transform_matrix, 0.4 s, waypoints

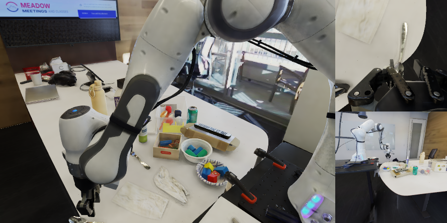R 465 450 87, 1 2 -100, -76 65 1, 46. Camera 12 542 648, 67 -58 -46, -65 -76 2
matrix: -0.654 -0.757 0.005 0.465 -0.756 0.654 0.018 0.450 -0.017 0.008 -1.000 0.087; gripper: 0.046

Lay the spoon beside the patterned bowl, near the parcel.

matrix: -0.643 -0.765 -0.001 0.466 -0.765 0.643 -0.007 0.467 0.005 -0.004 -1.000 0.079; gripper: 0.047
